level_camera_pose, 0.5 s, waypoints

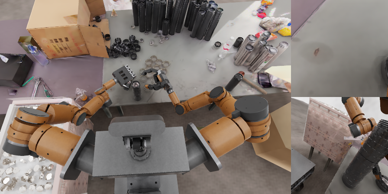R -12 1018 636, -93 27 -25, 17 -29 -94, 87, tips -93 -66 155, -129 -156 153, -106 -176 150, -37 -90 43, -19 -109 35. L -172 1222 768, -15 98 9, 22 -6 97, 45, tips -94 75 148, -106 127 146, -74 137 149, -37 91 43, -18 109 35. Camera 1251, -2 89 45, 100 2 0
R497754409407527475517471406087t500500500i500500500m500500500r500500500l500500500 L457806442485598509522494597045t500500500i500500500m500500500r500500500l500500500

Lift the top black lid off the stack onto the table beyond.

R497754409407527475517471406086t500499499i499499500 L457806442485598510521493597064t500498502i495509506m488517502
